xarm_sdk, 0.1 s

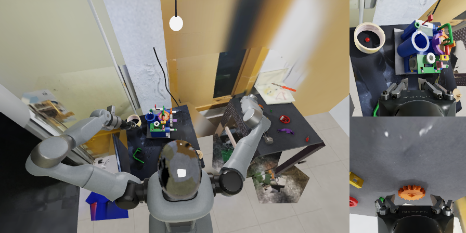R 648 -709 8, 34 -60 -73, 83 55 -7, 82. L 436 231 195, 23 -50 -84, -10 -87 49, 24. Camera -173 16 1247, 54 -3 -84, -8 -100 -2
right.set_servo_cartesian([648.4, -709.4, 7.6, -174.6, 43.2, 127.4])
right.set_gripper_position(683)
left.set_servo_cartesian([436.4, 231.0, 195.1, 149.8, -14.3, 1.3])
left.set_gripper_position(203)

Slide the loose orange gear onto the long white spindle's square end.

right.set_servo_cartesian([653.6, -721.9, -3.0, -174.6, 43.5, 127.2])
right.set_gripper_position(684)
left.set_servo_cartesian([436.4, 230.8, 195.2, 149.8, -14.3, 1.4])
left.set_gripper_position(209)
